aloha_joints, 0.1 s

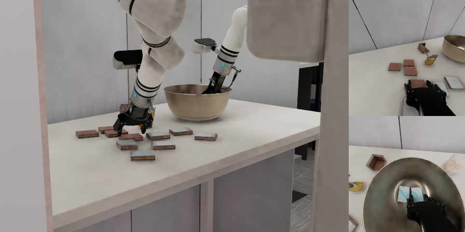R joints 36 100 -114 -55 41 50 15, 468 -260 28, 40 5 -92, 13 -99 1, 46. L joints -21 -105 -38 -78 5 30 123, 414 106 30, 64 -29 -71, -41 -91 1, 61. Camera -524 913 326, 68 -70 -21, -72 -70 0
[-0.362, -1.829, -0.671, -1.355, 0.095, 0.529, 2.147, 0.98, 0.635, 1.747, -1.983, -0.959, 0.716, 0.877, 0.269, 0.74]

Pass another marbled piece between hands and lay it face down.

[-0.189, -1.843, -0.747, -1.449, 0.177, 0.398, 2.078, 1.00, 0.641, 1.756, -1.984, -0.935, 0.721, 0.862, 0.261, 0.72]
